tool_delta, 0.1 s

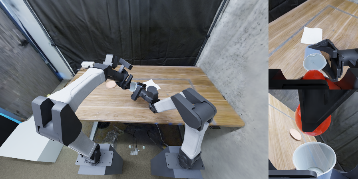R 12 517 504, -69 5 72, 46 -75 48, 66. L -57 441 442, 57 68 46, 63 1 -78, 50. Camera 636, 0 73 68, 100 0 0

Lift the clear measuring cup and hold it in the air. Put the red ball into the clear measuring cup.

R498496504502499498489 L500500500500500500490
